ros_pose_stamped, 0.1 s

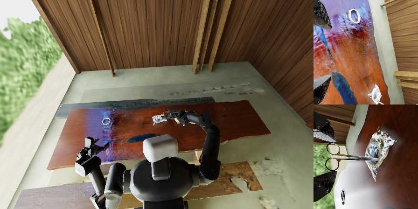R 656 -92 176, 49 63 -60, -79 62 1, 63. L 379 449 252, 76 -29 -58, -38 -92 -3, 92. Camera -124 19 1306, 63 -4 -78, -8 -100 -2
right_pose: {position: {x: 0.6561, y: -0.0915, z: 0.1755}, orientation: {x: -0.390, y: 0.806, z: 0.198, w: 0.400}}
right_gripper: {position: 0.0633}
left_pose: {position: {x: 0.3786, y: 0.4485, z: 0.2519}, orientation: {x: 0.870, y: -0.179, z: 0.453, w: 0.074}}
left_gripper: {position: 0.0924}

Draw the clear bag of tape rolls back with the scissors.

right_pose: {position: {x: 0.6483, y: -0.0929, z: 0.1776}, orientation: {x: -0.391, y: 0.805, z: 0.197, w: 0.401}}
right_gripper: {position: 0.0227}
